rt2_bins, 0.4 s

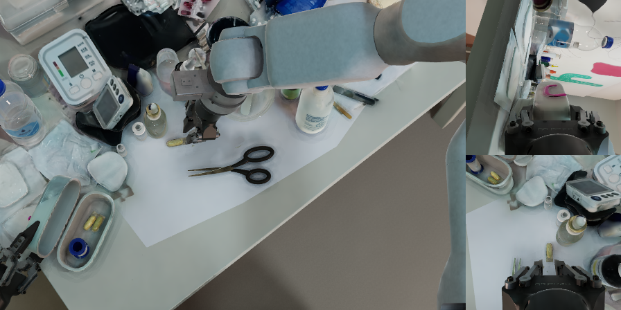R 505 -73 35, 9 33 -94, 96 -27 -1, 20. L 449 220 72, 52 -86 3, 13 12 98, 62. Camera 101 34 1262, 26 -13 -96, -44 -90 0

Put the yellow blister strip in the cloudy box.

0 127 128 127 128 128 128 201 128 128 128 128 128 128 204
